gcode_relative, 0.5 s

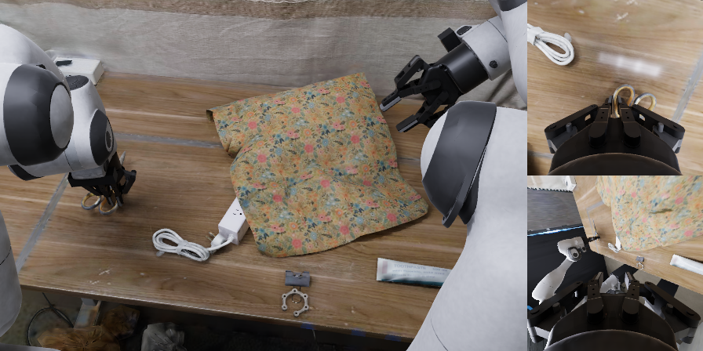R 548 -245 351, -28 74 -62, -15 -67 -73, 45. L 522 339 46, -2 -5 -100, -20 98 -4, 9. Camera -157 -96 953, 66 9 -75, 13 -99 0

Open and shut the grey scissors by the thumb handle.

T1 G91 G1 X0.0 Y0.0 Z-0.1 A0.0 B0.0 C0.0 S45.1
T2 G91 G1 X0.0 Y1.1 Z-11.0 A0.1 B0.0 C0.0 S0.0
